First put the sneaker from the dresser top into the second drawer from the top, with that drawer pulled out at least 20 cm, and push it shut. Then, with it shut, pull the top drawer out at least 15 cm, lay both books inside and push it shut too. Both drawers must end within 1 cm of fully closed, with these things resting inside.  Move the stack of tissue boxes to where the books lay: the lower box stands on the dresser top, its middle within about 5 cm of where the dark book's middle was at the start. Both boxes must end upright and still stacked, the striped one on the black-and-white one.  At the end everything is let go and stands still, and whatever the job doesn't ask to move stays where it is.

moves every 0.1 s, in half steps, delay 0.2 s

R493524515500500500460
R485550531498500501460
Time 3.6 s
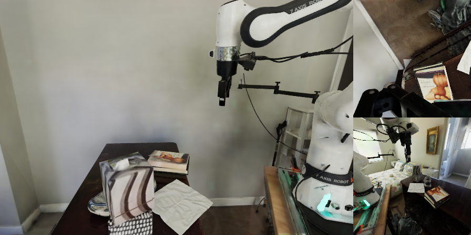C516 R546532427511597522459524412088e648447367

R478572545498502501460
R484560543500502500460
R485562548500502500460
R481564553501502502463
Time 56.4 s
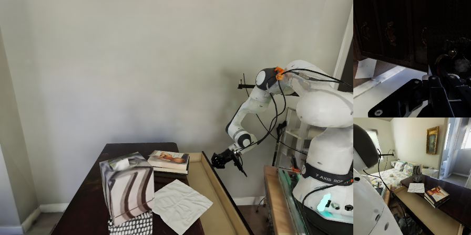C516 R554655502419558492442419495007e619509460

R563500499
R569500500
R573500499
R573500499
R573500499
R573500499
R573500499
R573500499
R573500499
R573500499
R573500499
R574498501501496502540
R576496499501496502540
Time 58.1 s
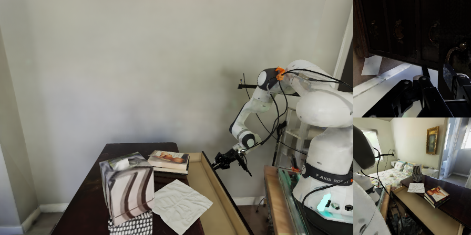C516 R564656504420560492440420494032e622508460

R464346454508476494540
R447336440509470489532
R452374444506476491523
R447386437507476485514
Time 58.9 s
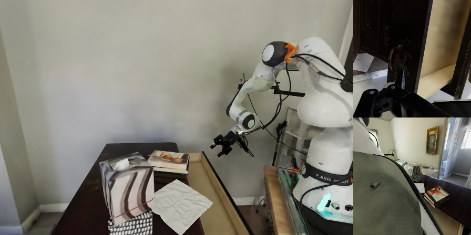C516 R557625497428568484438427472088e615480447

R412428430512472479500
R422444436510474480500
R427458439509476481500
R427464444510476483500
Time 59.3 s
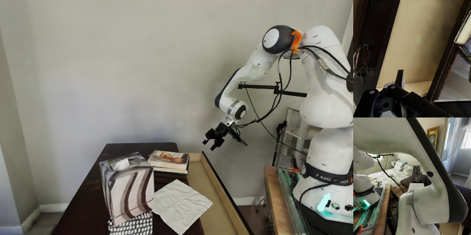C516 R543614489439577480436438455088e607469437

R423468445510476483500
R444476457506484488500
R442476458505484486500
R440476455507482485500
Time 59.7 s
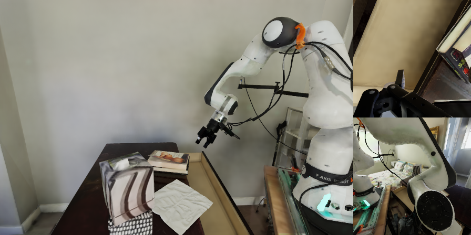C516 R532609482449583478438447442088e600465430

R429472453508480484500
R440476462506486488500
R435474461506486488500
R433474462508484487500
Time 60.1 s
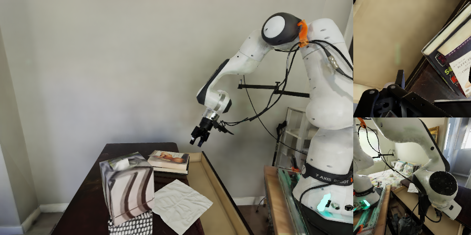C516 R523607476457588478442455432088e596463426

R425474461508480484500
R440478472506486488500
R435480471505486486500
R435480471508484484500
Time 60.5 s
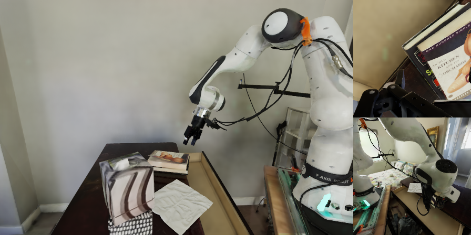C516 R512603470466592480448464423088e591462421

R425480468509480481500
R413482464509478481500
R407486464508478480500
R409494470508478480500
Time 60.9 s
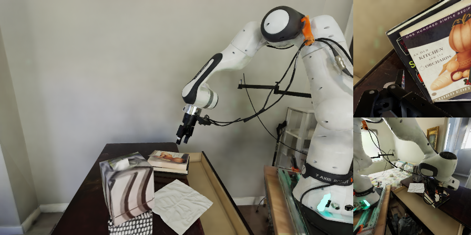C516 R503600466473595484453472416088e587462417

R408506482506478478500
R407516491508478477500
R407520498508480477500
R406528506508482477500
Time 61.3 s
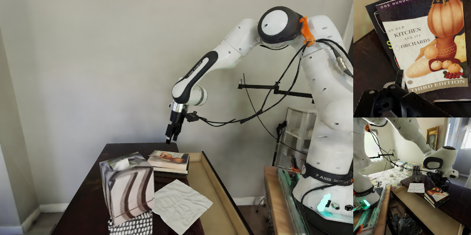C516 R489596461481598488464482409088e580465413

R405532512508482477500
R407534518508482477500
R427530518506488481500
R436530517505490484500
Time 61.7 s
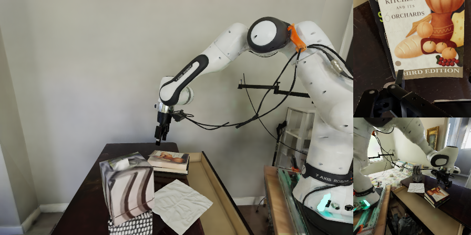C516 R476598460490599492474490404088e571472413

R445528515505492484500
R452524515505494484500
R457522512504496485500
R464520509504496485500
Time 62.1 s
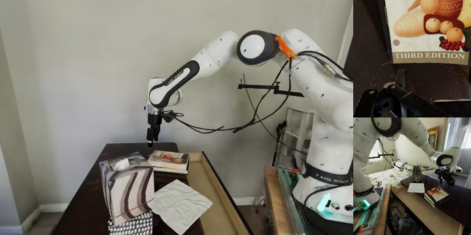C516 R466600462495600496482495402088e563482414

R470518507502498486500
R475516506503498488500
R479516505503500488500
R481514504503500488500
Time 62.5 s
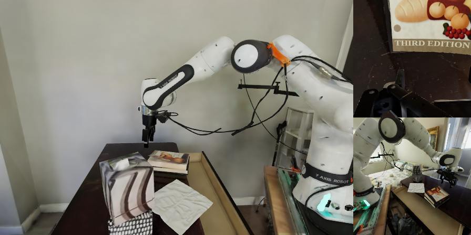C516 R461601463498600498485497401088e560488414

R482514503503500488500
R488514501502500489500
R494512502500502490500
R500512500500504490500
